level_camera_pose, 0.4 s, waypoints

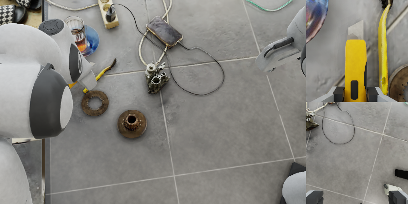R 345 670 394, 0 100 0, 91 0 41, 78. L -272 947 492, 0 100 -2, 75 -2 -66, 25. Camera 994, 0 92 38, 100 0 0
R586668349500600500591500541078 L432737373500600498575498434025

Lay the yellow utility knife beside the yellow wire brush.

R586668348500600500591500541078 L431742376500600500576500435000
